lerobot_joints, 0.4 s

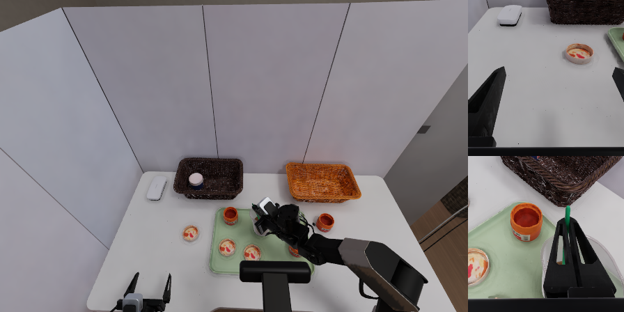R joints 48 105 -56 -33 -8 -10, 350 16 167, 73 61 -32, 67 -72 17, 3. L joints 1 1 -1 2 1 0, 127 332 118, 100 0 -9, 1 -100 1, 97. Camera -76 57 858, 70 4 -71, 4 -100 -2
{"right_j1.pos": 47.7, "right_j2.pos": 105.2, "right_j3.pos": -55.6, "right_j4.pos": -32.9, "right_j5.pos": -8.1, "right_j6.pos": -9.6, "right_grip.pos": 3, "left_j1.pos": 0.7, "left_j2.pos": 0.7, "left_j3.pos": -1.2, "left_j4.pos": 1.7, "left_j5.pos": 0.6, "left_j6.pos": 0.0, "left_grip.pos": 100}

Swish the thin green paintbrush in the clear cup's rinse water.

{"right_j1.pos": 45.0, "right_j2.pos": 102.7, "right_j3.pos": -48.8, "right_j4.pos": -42.0, "right_j5.pos": -4.8, "right_j6.pos": -5.6, "right_grip.pos": 0, "left_j1.pos": 0.7, "left_j2.pos": 0.7, "left_j3.pos": -1.2, "left_j4.pos": 1.7, "left_j5.pos": 0.6, "left_j6.pos": 0.0, "left_grip.pos": 100}
